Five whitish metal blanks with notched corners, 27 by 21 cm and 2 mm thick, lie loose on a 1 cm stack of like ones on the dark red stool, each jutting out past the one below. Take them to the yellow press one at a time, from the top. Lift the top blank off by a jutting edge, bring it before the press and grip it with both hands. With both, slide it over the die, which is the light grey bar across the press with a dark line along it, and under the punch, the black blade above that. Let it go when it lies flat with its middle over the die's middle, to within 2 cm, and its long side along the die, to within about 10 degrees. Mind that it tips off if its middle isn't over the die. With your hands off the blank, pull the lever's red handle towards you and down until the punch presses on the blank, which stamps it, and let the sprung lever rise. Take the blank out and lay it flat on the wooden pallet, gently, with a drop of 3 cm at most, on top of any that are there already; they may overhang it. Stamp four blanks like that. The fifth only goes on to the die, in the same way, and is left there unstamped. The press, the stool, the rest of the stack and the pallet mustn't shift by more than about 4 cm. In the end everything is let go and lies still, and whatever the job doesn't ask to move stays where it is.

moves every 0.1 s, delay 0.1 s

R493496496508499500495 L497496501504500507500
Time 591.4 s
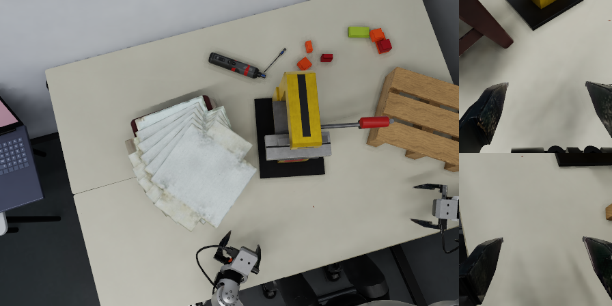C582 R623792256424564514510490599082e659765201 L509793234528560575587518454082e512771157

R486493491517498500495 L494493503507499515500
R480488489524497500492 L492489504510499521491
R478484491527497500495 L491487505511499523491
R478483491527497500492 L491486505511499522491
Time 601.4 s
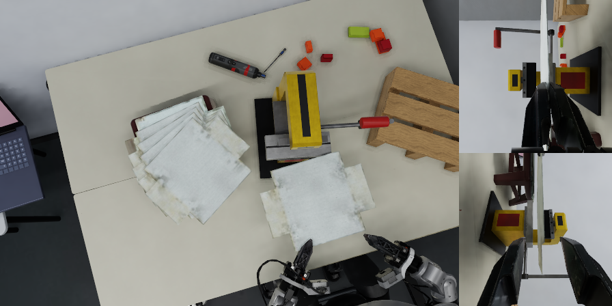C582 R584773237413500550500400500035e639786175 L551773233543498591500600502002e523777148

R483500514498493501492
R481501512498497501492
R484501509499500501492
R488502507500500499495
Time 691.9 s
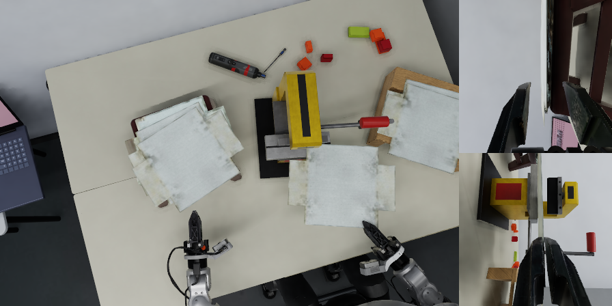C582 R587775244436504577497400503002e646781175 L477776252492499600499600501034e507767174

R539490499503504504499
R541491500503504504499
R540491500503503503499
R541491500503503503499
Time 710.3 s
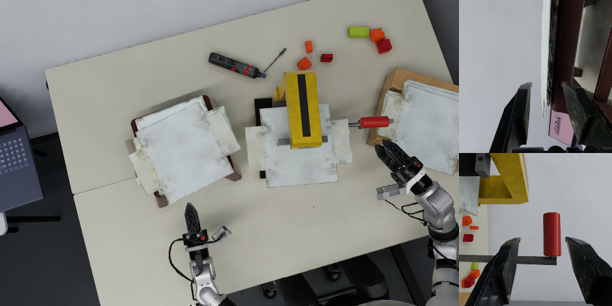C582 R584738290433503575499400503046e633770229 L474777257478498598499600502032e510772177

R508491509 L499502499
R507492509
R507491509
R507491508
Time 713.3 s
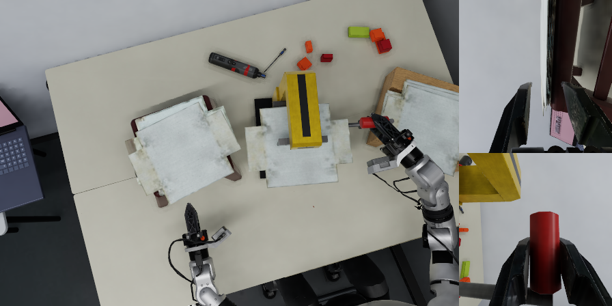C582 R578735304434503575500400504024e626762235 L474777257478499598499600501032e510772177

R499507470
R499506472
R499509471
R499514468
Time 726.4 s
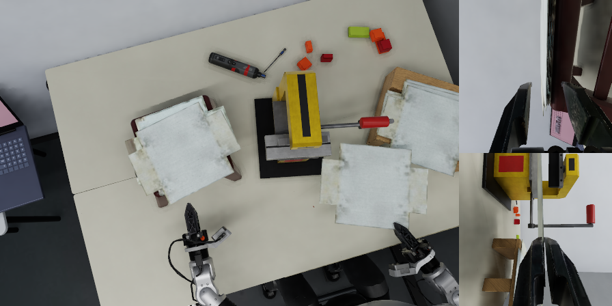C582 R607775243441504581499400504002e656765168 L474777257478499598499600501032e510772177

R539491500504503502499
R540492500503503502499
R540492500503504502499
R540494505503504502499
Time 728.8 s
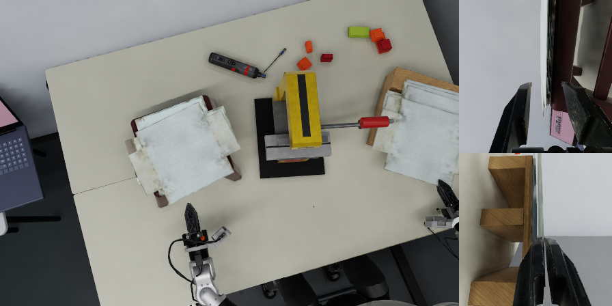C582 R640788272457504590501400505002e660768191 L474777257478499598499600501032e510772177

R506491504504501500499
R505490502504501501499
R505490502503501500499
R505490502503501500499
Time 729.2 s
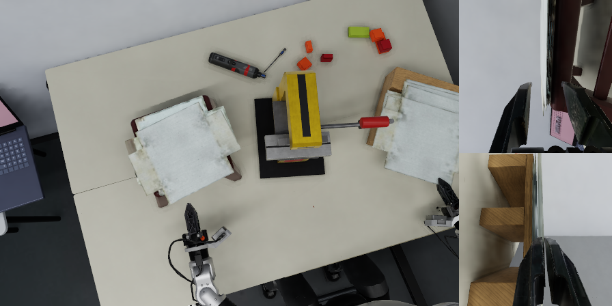C582 R640789272457504590501400504002e659768191 L474777257478499598499600501032e510772177

R505490503504501500499
R505490502503502501499
R504492502503501501499
R502493502
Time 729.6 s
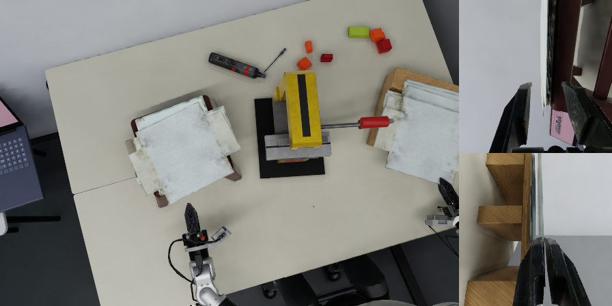C582 R641787272457502590501400503002e660768191 L474777257478499598499600501032e510772177

R501496501
hold
hold
hold
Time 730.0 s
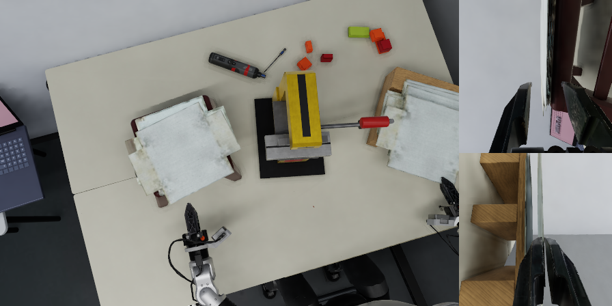C582 R642786273457501590501400501002e660768192 L474777257478499598499600501032e510772177

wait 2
R500507501
R501512503
R501515505
R500516504
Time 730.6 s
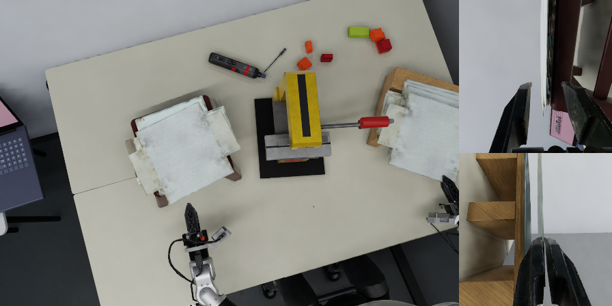C582 R642787274458499591502400500002e659769194 L474777257478499598499600501032e510772178

R501512506 L498500508
R502508508 L496500517
R502506508 L495502523500500500494
R502506508 L496506522498501500494
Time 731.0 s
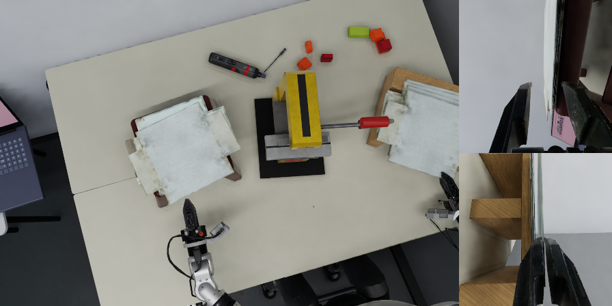C582 R643789277457498590503400499002e658770197 L472775262477496597498600503030e509770183

R502507506498501498499 L498509516497501499493
R501507504497501498499 L500512511496501499500
R500507501497500498524 L501509505498501500475
R500507501497500498524 L503507503498501500477
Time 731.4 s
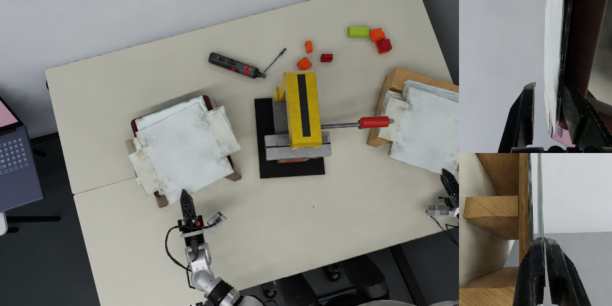C582 R644788279458496591503400498008e657770199 L470776266477498597499600502011e509765190

R500510500496500498516 L504505502499501500490
R499516499494500497500 L504499503
R499517499493500497500 L504500503
R499517498493500497500 L504499503
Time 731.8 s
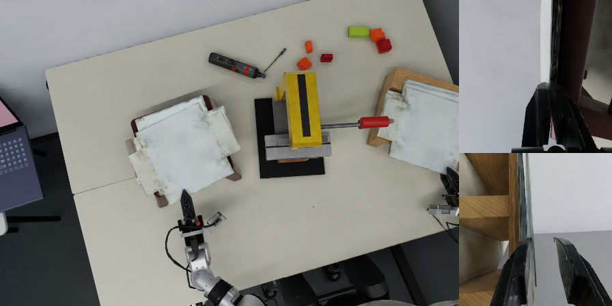C582 R644786279458494590504400495023e657770199 L471777266477499597498600500002e509765191

R499516498494500497500 L503500503
R505515484494500497509 L503496502
R512514471494500497509 L502492502
R510512474495500498506 L502491502
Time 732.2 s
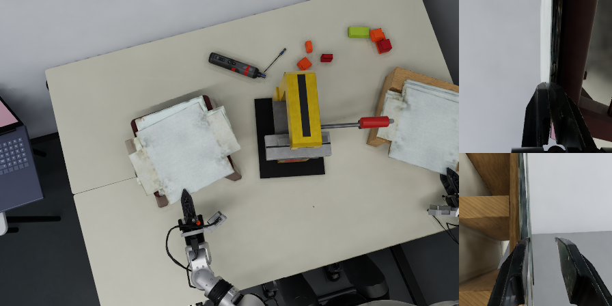C582 R646791274458502591501400503031e658769197 L471777266477500597499600500002e509766190

R492492480502497501500 L506487495501502500499
R476487479503494501500 L508482487
R473489476502494501500 L510477485502502501499
R468487479502494501500 L513477479503503501499
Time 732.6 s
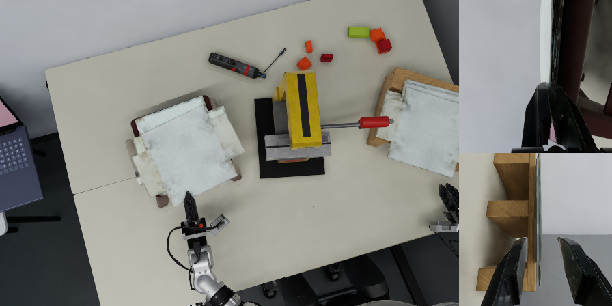C582 R640789266454501589500400502031e660767188 L475776262480502598500600497002e510770181

R465488480501494501500 L516479472504504501499
R462488479501493501500 L519479466504504501499
R473491486501495500500 L512479478504502501499
R473492485501495500500 L512478478505502502499
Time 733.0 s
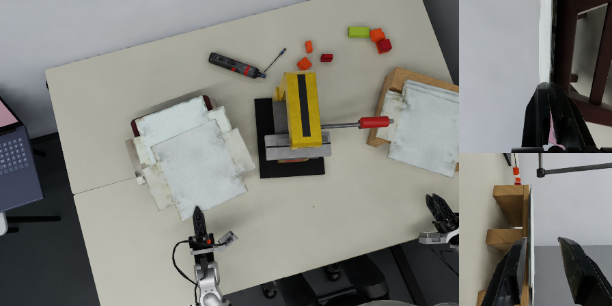C582 R630785260448500586502400501031e660766182 L481775253485504599501600496002e511774170

R470493482500494500500 L514480473506503502499
R463492477500493500500 L518479466506503501499
R473494483500494500500 L513479477506502501499
R472495483500494500500 L514478478506503501499
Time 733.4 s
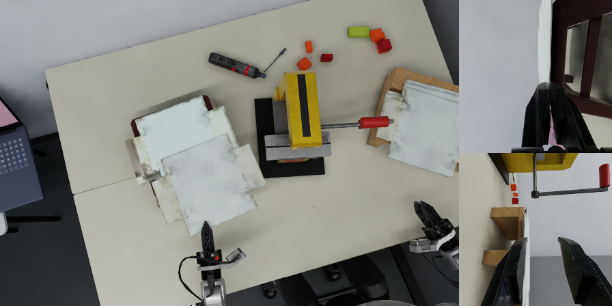C582 R621782256443499582502400499031e659766179 L487774244489505599500600495002e513774160

R469496480499494500500 L515480473507503501499
R462494476499493500500 L518482466506503501499
R472495482500495500500 L514482477506503501499
R471495482500494500500 L517481481506503502499
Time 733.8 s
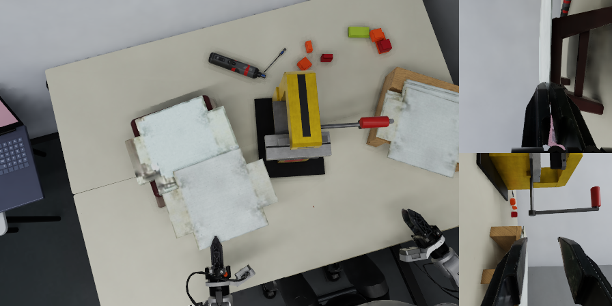C582 R611780250438498579502400500031e658767176 L493772235493504600500600496002e518774151

R468495479499494500500 L522484480506502501499
R461493475499492500500 L527488476504502500499
R472495480499494500500 L520487484505502501499e512495481
R471495480499494501500 L523488491505502501499
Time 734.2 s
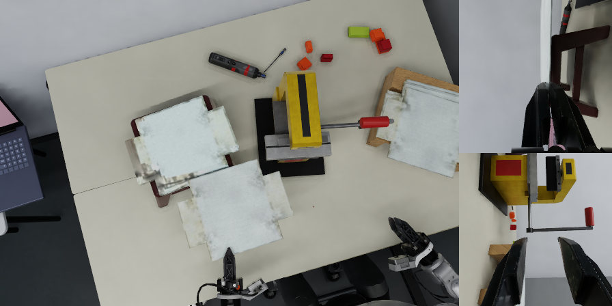C582 R601778245433499574501400500031e656769174 L502770228497502600500600498002e523774144

R467494479499494501500 L528492495504502501499
R460491475500492501500 L536495496503502501499
R471493480500494501500 L527497497502502502499
R471493479499494501500 L526500502
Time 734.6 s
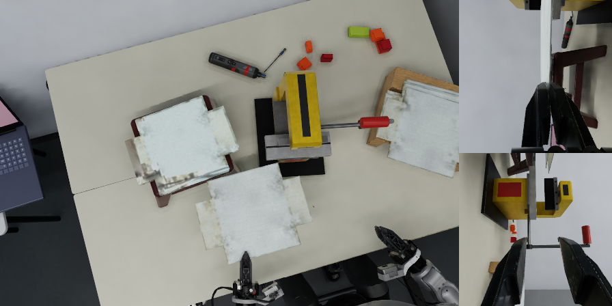C582 R591776239429500570501400500031e653773173 L513769227501500600500600500002e528776141

R467493478499493501500 L529502506502500501499
R460489474500492501500 L537503508
R471492479500494501500e481515491 L528500505
R484494486499496501500e487507491 L529501506501501501499
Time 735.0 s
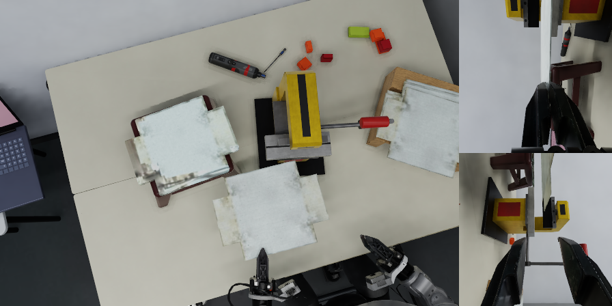C582 R581774234425500566500400501031e649777172 L523770230502499600500600501002e534779141

R493497491499497501500 L531503507501501501499
R495497493 L537503508
R496496494 L530500506
R497496495 L525500505502502501499
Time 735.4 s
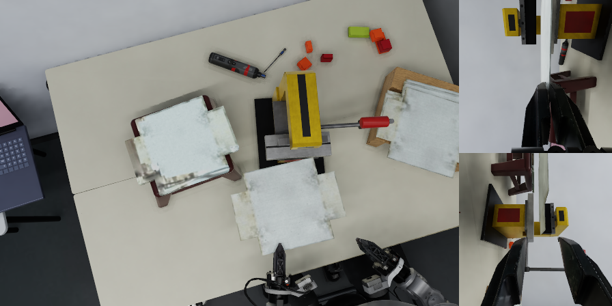C582 R580774233424500565500400500031e647779171 L534772232504500600499600500002e540783143

R497497495 L521500504
R498499497 L522499504e521507506
R499499498 L519497503e520507506
L516497503
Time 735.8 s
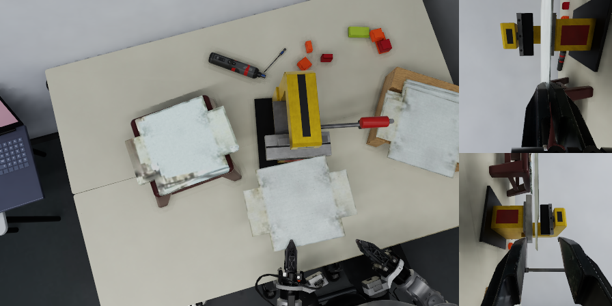C582 R580773232424500565501400500031e646779171 L540774234504500600499600500002e545785145

L514497502
Re495502496 L513496501502501500499
Re495502496 L512495501
L512495501503501499499
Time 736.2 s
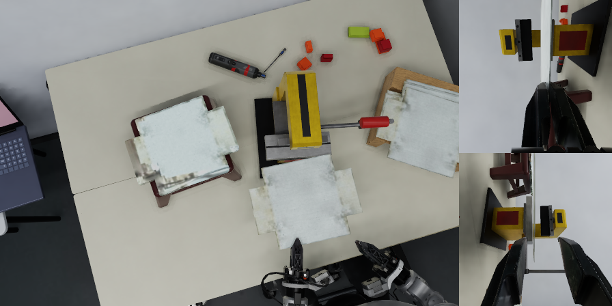C582 R579773232423499564502400501031e646779170 L543775235505501600497600499002e548786146

L511495501503501499499
L508495500503501499499
L506494500503501499499
L503494500503500499499
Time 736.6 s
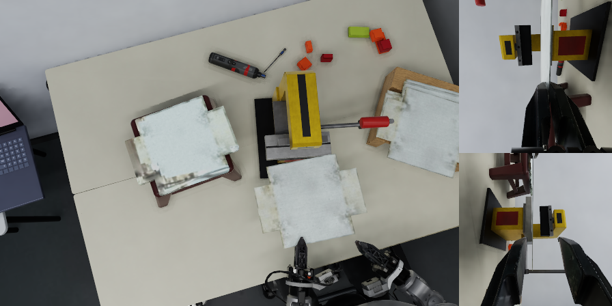C582 R579773232423499564501400501031e645779169 L545775235506502600497600499002e550787147

L503494499503500499499
L502495499503500498499
L503494499503500498499
L502495499e507500501
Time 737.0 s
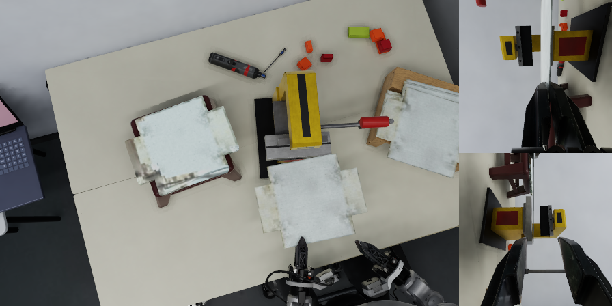C582 R579773232423500564501400501031e645779169 L546774235506500600498600500002e550787147

L501497499
hold
hold
hold
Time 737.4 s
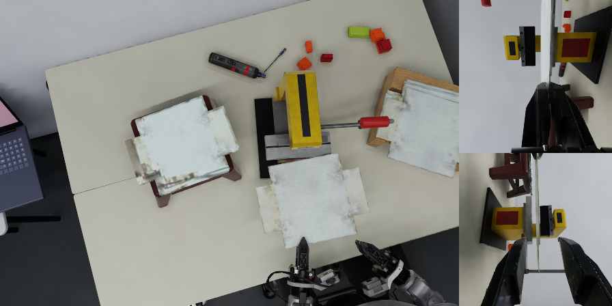C582 R579773232423500564501400501031e644781171 L546774235506499600499600501002e552787147

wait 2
R492501510
R485501521
R481501522500499501495
R481504517498499500495
R486504511498499500493
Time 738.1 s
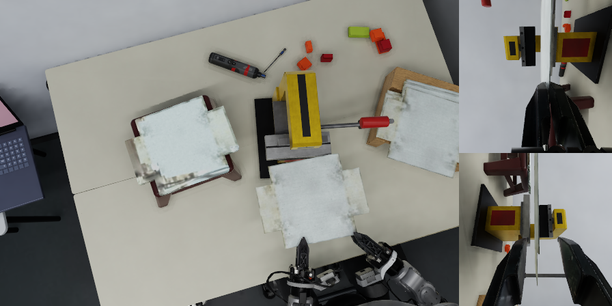C582 R574773239423499564500400499028e640786177 L546774235506499600499600501002e552787147

R489502508
R495502504500500499475
R497500502500500499476
R499499500500500500490
